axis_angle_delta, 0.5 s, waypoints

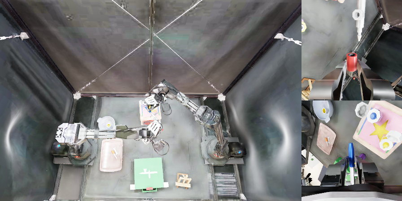R 214 3 243, -37 32 -87, 45 -76 -47, 13. L 78 -58 273, 30 -62 -73, 55 -51 66, 16. Camera -204 20 1248, 43 -2 -90, 0 -100 2

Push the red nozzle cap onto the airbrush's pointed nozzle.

right position: 0.0 0.0 0.0; rotation: 0.45 -0.75 0.48 0.1; gripper: 0.0
left position: 1.2 -1.4 -0.9; rotation: 0.50 -0.82 0.27 2.5; gripper: 0.0
